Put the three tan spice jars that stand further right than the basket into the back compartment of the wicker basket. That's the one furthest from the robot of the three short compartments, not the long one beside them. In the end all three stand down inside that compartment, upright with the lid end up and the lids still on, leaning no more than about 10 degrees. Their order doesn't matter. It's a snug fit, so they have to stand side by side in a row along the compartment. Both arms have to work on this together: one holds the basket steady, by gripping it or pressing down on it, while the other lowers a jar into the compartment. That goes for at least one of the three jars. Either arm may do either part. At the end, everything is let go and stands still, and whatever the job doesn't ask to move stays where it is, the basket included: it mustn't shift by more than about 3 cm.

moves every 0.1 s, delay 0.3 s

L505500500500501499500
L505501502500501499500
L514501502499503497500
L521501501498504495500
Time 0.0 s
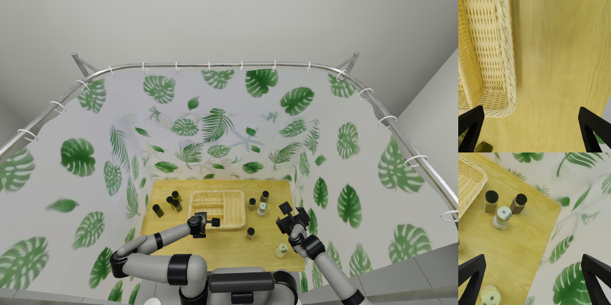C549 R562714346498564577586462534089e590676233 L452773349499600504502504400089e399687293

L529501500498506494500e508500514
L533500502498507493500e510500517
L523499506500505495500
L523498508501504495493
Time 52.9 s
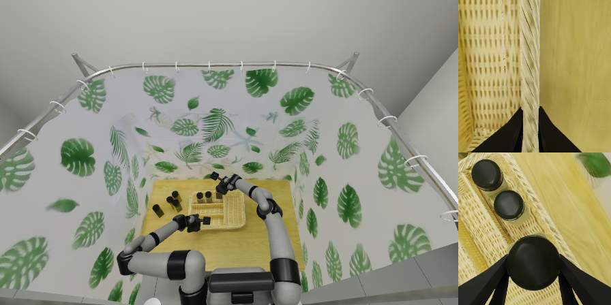C549 R475767410456587523548501588043e533680333 L444800359526596500503499400013e399698295

R494498502500498500490
R492498502
R494497501
R497498501
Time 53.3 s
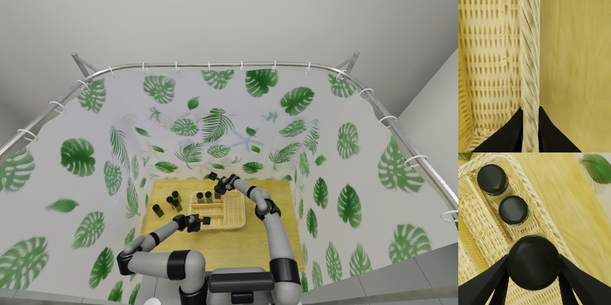C549 R473767410456587522546500589043e531680333 L444800359526596500503500400013e399698295

R499498501
R499498501
R499498501
R499498501
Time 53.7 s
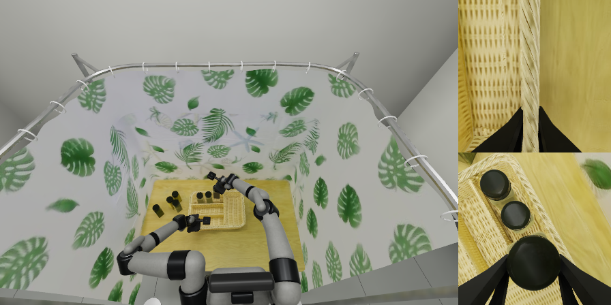C549 R471766410455587522545501589043e530681333 L444800359526596500503500400013e399698295

R499498501
R499498501
R499498501
R499498501
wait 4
R501503499
R501507498
R501514496
R502520495
R502527496
R502530498
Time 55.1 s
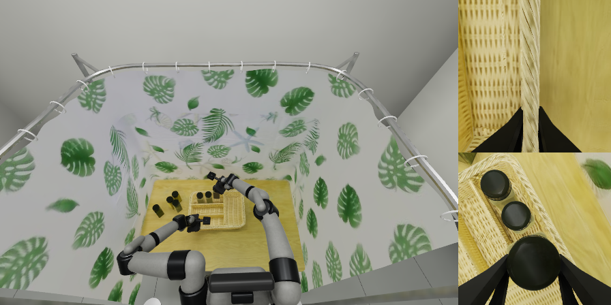C549 R471768410455587522546501589043e530682334 L444800359526596500503500400013e399698295

R500523497
R501518499
R500516501
R501516501
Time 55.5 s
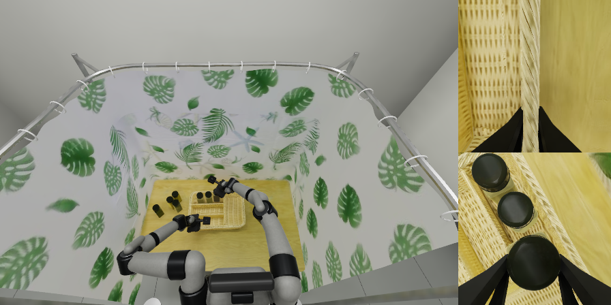C549 R471778408455587521546503589043e529687335 L444800359526596500503500400013e399698295

R501514499
R501512498
R501510499
R501509500
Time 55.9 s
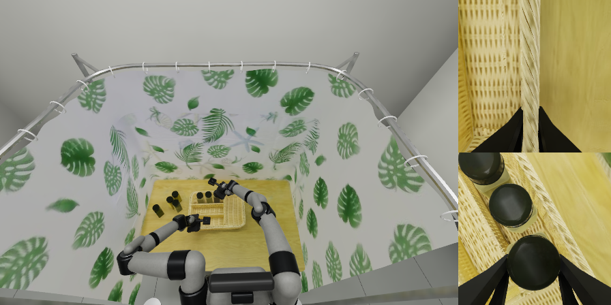C549 R471783409455587521546502589043e528691335 L444800359526596500503500400013e399698295

R501508501
R501509500
R500508499
R500505500
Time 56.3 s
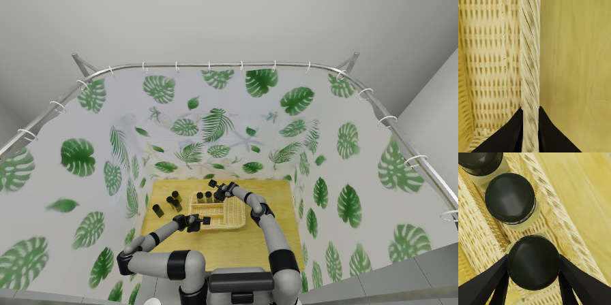C549 R472786409455587521546502589043e528694335 L444800359526596500503500400013e399698295

R501504499
R501504498
R501504497
R501504497
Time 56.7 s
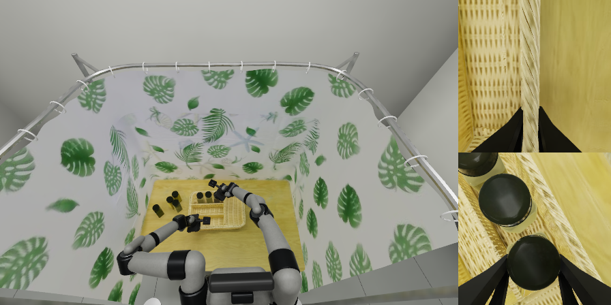C549 R471787409455586522546501589043e527695335 L444800359526596501503500400013e399698295

R502504498
R502504498
R501504497
R501504498
R502504498
R501504497
R501504498
R502504498
R501504497
R502504497
R502504498
R502504499
R501504498
R501504497
R502504497
R502504498
R502504498
R501504497
R502504498
R502504498
R501504497500499500519 L500501499499500500534
R501504497500499500519 L500501499499500500534
R502504498500499499518 L500500499499500500527
R502504498 L503498500500500500507
R502504497 L503498500
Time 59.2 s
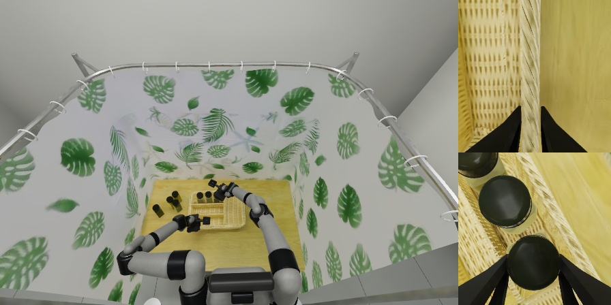C549 R471787410454586523546501589057e527695335 L443801359526597500503500400038e399698295

R502504497 L504498500
R503504498 L504498500
R504501497 L504493500
R505497496 L503488501
R505491495 L503480501
R510483499 L503472501
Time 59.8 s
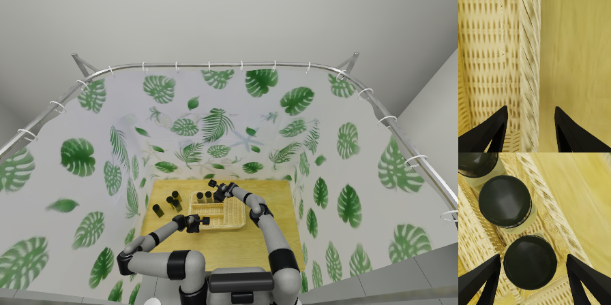C549 R471787409454586522545501589061e528694335 L443801359525597500504499400044e399697295

R514477498501501499508 L501463498
R515474496500501499508 L499458495
R518467495500500499507 L495456490
R521462494 L492457486
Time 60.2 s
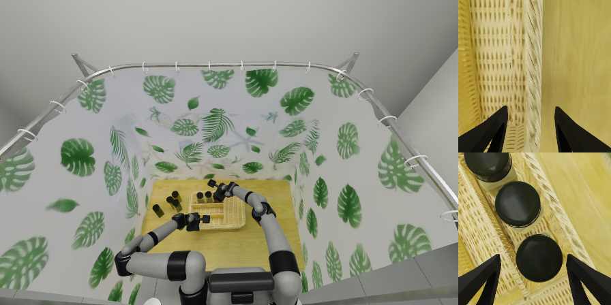C549 R471781407453586522544501590064e531689335 L444792359526597501503501400044e399692292

R519471495 L495474489
R516484497 L500490495
R511493495 L506498496
R508498493 L505500496
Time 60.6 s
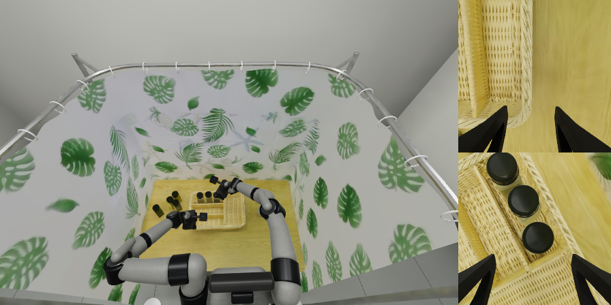C549 R476766406454585523543499590070e537679333 L440777357524597503504502400044e398683286

R507499495 L505499496
R507496497 L505499496
R507497495 L506499496
R506498495 L505499496
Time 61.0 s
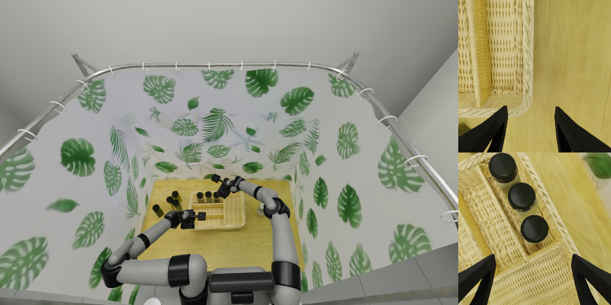C549 R478764405454586523543499590070e539675332 L439777357524597503504502400044e398681285

R506499495 L505499496
R506500495 L505499496
R505502496 L505499496
R505503496 L505499496
